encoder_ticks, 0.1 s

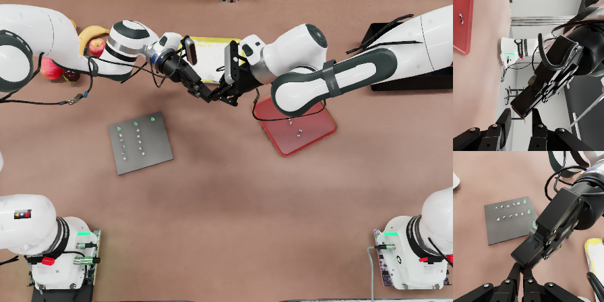R joints -11 40 64 -122 -4 173 -50, 398 62 206, -2 71 -70, 100 2 0, 8. L joints 6 52 -34 -96 -51 91 46, 401 84 204, -70 -72 0, 0 0 100, 29. Camera -93 15 1045, 35 1 -94, 0 -100 -1
1922,2504,2776,659,2001,4012,1475,8,2121,2641,1660,960,1466,3078,2567,29

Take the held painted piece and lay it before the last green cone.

1922,2503,2776,659,2001,4012,1475,0,2122,2636,1661,954,1467,3080,2567,30
